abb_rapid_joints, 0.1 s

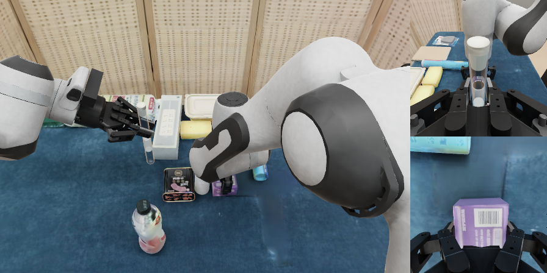R joints 19 28 4 -125 -4 153 62, 509 -31 31, 0 0 -100, -99 -14 0, 61. L joints -1 -1 15 -137 -65 107 88, 480 169 276, 13 -86 -49, -99 -15 0, 20. Camera -9 -3 799, 67 4 -74, 8 -100 2
T_ROB_R: MoveAbsJ [19.1,28.2,3.8,-125.4,-3.5,153.4,62.3], vmax, fine, tool0;
T_ROB_R: g_MoveTo 61.4;
T_ROB_L: MoveAbsJ [-0.7,-1.4,14.9,-137.3,-64.7,106.9,88.3], vmax, fine, tool0;
T_ROB_L: g_MoveTo 20.3;

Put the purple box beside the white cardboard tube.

T_ROB_R: MoveAbsJ [19.0,28.2,3.8,-125.6,-3.5,153.6,62.3], vmax, fine, tool0;
T_ROB_R: g_MoveTo 85.0;
T_ROB_L: g_MoveTo 0.2;
